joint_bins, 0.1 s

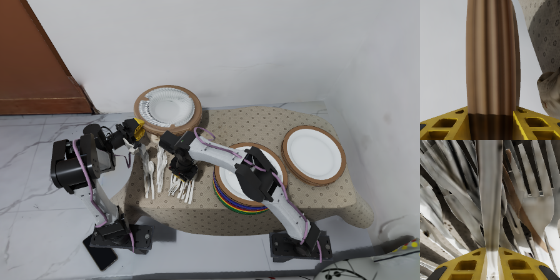R joints 60 139 117 -62 -10 90, 225 127 27, -10 16 -98, -51 -86 -9, 8. L joints 20 104 30 63 66 99, 381 288 138, 69 -72 -8, -7 4 -100, 29. Camera -159 19 965, 51 1 -86, 5 -100 2

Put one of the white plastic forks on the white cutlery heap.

128 128 128 128 128 128 4 128 128 128 128 128 128 0
